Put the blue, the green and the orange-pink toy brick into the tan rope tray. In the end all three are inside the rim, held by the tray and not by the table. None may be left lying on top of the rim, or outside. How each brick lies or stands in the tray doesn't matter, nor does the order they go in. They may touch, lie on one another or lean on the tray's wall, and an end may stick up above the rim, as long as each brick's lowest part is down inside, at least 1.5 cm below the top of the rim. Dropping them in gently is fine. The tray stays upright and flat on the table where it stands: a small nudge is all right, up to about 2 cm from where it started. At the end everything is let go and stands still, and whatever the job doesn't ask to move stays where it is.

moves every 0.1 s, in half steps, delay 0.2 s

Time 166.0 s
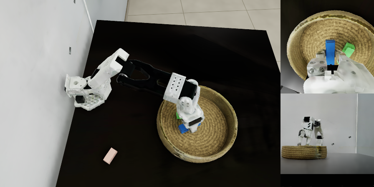C563 R532628287520598491465515592018

R498516490500498502490
R497510492
R497504494
R497502494
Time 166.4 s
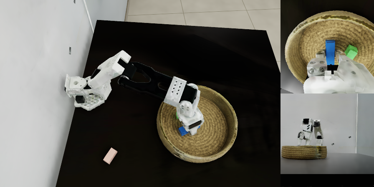C563 R533630286519598492464515592018

R497502494
R497500494
R497500494
R495502495
R495502495
R497502494
R497502496
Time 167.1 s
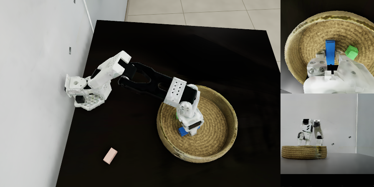C563 R533631286519598492464515592018

R497500494
R497500494
R497500494
R495502495
R495502495500500500526
R497500494500500500526
R497500494500500502519
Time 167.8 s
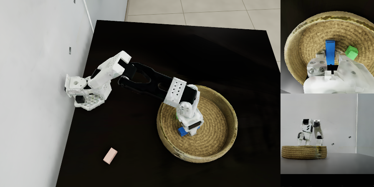C563 R533631286519598492464515592018

R497500494500498500505
R497500494
R495500495
R495500495
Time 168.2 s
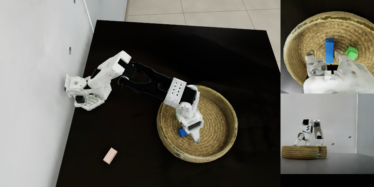C563 R532631286519598492463515592042

R495482495500502502500
R493466497503504504500
R479454498503506506500
R467450498503508508500
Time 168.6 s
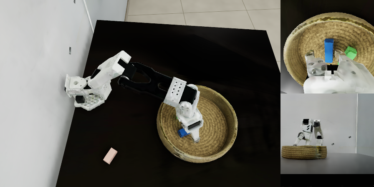C563 R532631286518598492463514592042

R451456500505512507500
R442466504506514509500
R432480506509514515514
R430490506509514515514
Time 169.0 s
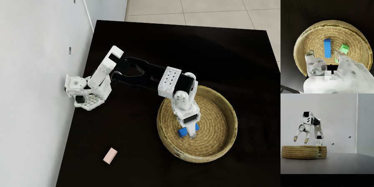C563 R525620287514599493467511594042

R428498507508514513520
R426502507508514513513
R428504508508514513518
R430508508508512511512
